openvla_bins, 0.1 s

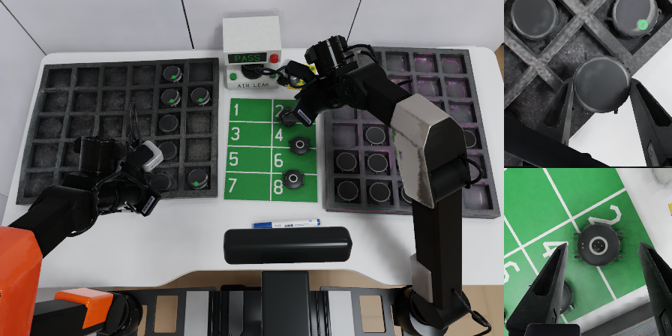R 93 -141 833, -46 3 89, 51 -81 30, 59. L -196 34 758, 39 -7 92, 73 64 -25, 46. Camera 790, -2 -35 -94

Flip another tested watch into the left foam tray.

128 128 128 128 128 128 149 128 128 128 128 128 128 85
